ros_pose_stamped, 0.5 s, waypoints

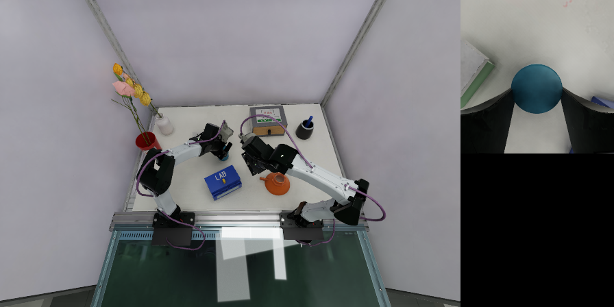R 189 -77 220, 49 27 -83, -52 85 -3, 35. L 358 79 71, 45 -45 -77, -70 -71 0, 67. Camera -170 0 962, 50 3 -87, 0 -100 -3
right_pose: {position: {x: 0.1887, y: -0.0774, z: 0.2195}, orientation: {x: -0.263, y: 0.919, z: 0.067, w: 0.285}}
right_gripper: {position: 0.0350}
left_pose: {position: {x: 0.3578, y: 0.0790, z: 0.0705}, orientation: {x: 0.870, y: -0.357, z: 0.314, w: 0.130}}
left_gripper: {position: 0.0669}

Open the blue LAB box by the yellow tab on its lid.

right_pose: {position: {x: 0.1488, y: 0.0321, z: 0.1997}, orientation: {x: -0.222, y: 0.913, z: 0.059, w: 0.336}}
right_gripper: {position: 0.0354}
left_pose: {position: {x: 0.3473, y: 0.0801, z: 0.1048}, orientation: {x: 0.878, y: -0.349, z: 0.301, w: 0.132}}
left_gripper: {position: 0.0557}
